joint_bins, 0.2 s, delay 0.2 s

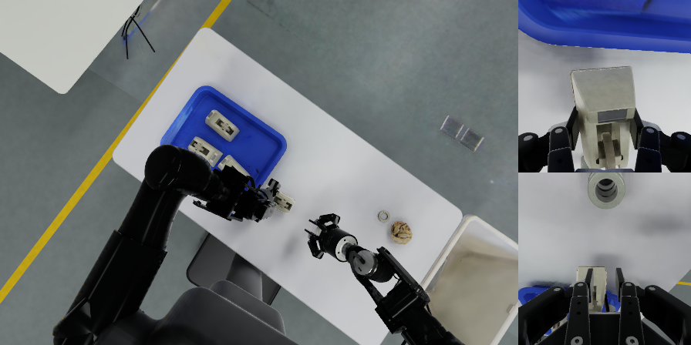R joints 70 -20 -23 79 49 -14 -23, 282 -64 128, -6 42 -91, -99 -14 0, 29. L joints -76 4 42 -84 100 -15 12, 286 81 78, 19 -25 -95, 98 11 17, 50. Camera 306 148 1003, 3 2 -100, 56 -83 0

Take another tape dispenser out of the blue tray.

128 128 128 128 128 128 128 86 136 124 124 134 131 124 131 26
